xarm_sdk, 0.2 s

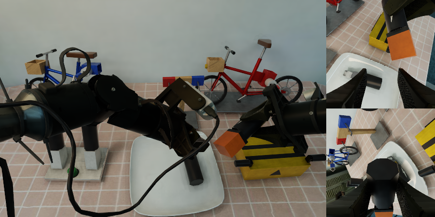R 303 -167 194, 45 57 -69, -43 -53 -73, 36. L 275 -45 184, 20 -70 -69, -89 -42 16, 44. Camera 15 16 541, 70 1 -72, 0 -100 -2
right.set_servo_cartesian([302.5, -166.5, 194.5, -133.3, 0.6, -38.6])
right.set_gripper_position(306)
left.set_servo_cartesian([275.1, -44.8, 183.6, 166.7, -45.1, -55.3])
left.set_gripper_position(380)

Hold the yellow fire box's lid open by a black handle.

right.set_servo_cartesian([290.9, -190.9, 178.6, -138.4, 4.1, -44.3])
right.set_gripper_position(0)
left.set_servo_cartesian([274.1, -68.0, 161.1, 175.9, -44.0, -68.2])
left.set_gripper_position(375)
